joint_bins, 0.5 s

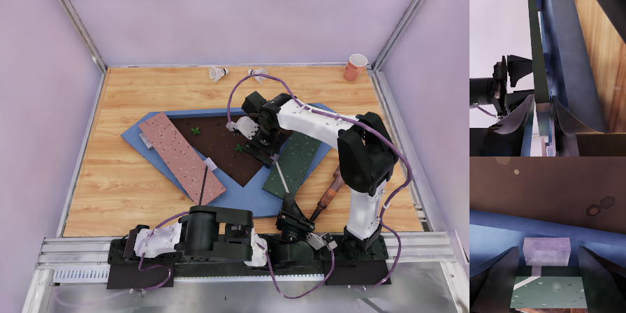R joints 39 114 85 -57 -2 -21, 283 -84 56, 5 8 -100, 87 -50 0, 62. L joints -96 134 60 55 -69 73, 136 -131 57, 91 -41 -12, -10 5 -99, 15. Camera -122 44 838, 46 -1 -89, -2 -100 0

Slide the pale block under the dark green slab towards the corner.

128 128 128 128 128 128 181 128 126 126 144 126 143 0
